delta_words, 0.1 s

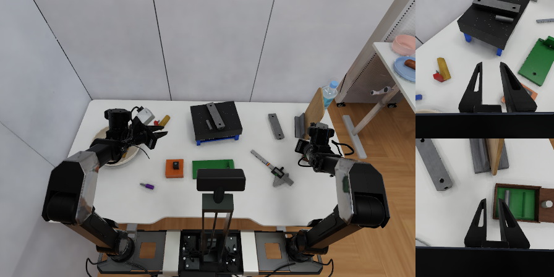R 410 770 484, 25 69 68, 94 1 -35, 19. L -158 685 491, 68 47 56, 63 1 -78, 27. Camera 853, 1 83 56, 100 -1 0

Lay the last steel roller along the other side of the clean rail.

R right 15 down 11 near 4 tipnear 1 cw 2 close 1 L right 0 tipaway 0 close 1
